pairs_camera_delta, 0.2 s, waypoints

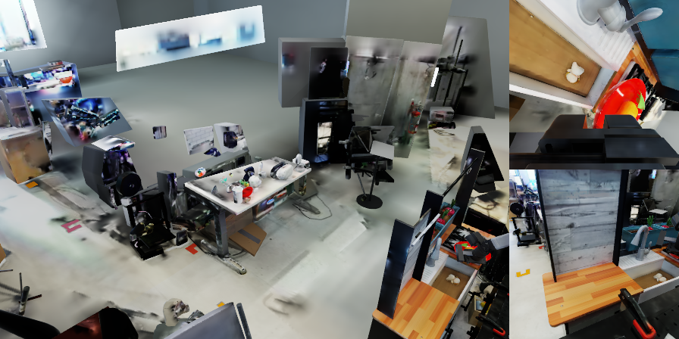R 1230 512 1872, 13 54 84, 16 -84 52, 4. Camera 1551, 0 -87 -49

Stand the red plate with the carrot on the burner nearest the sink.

position x=+18 y=-24 z=+60 rotation rx=+1.0 ry=-12.2 rz=-4.4 grip=-4
